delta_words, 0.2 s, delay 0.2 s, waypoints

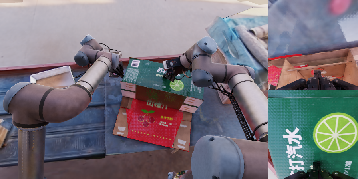R 170 792 521, -40 91 12, -28 1 -96, 0. L -65 912 594, 66 66 -36, 48 0 88, 1. Camera 995, 0 87 48, 100 0 0

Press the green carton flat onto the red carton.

R down 5 near 2 tipaway 0 open 1 L right 16 down 16 near 8 close 1
